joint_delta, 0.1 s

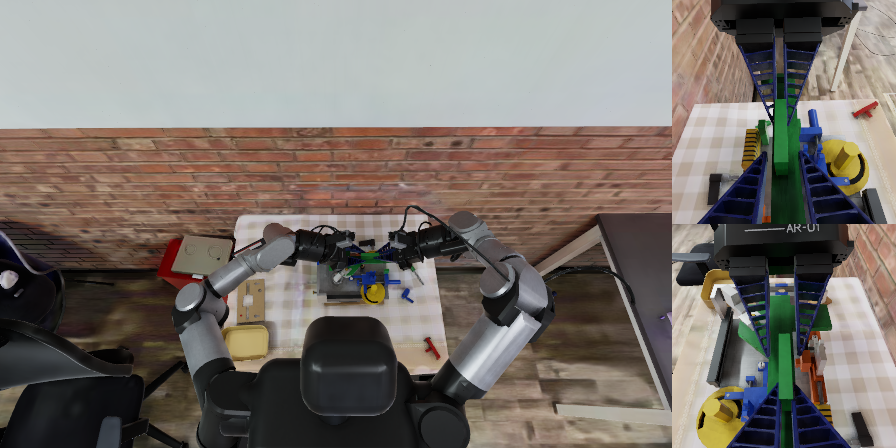R joints 56 -154 -31 -85 -26 -61 -35, 413 -133 294, 0 84 -54, 100 1 1, 10. L joints -64 45 -46 -91 -72 -50 -42, 412 -90 293, 2 -89 -46, -100 -1 -2, 28. Camera 25 -4 1296, 45 0 -89, -1 -100 0

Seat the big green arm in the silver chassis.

R500500500500500500500490 L496493496504495503496497
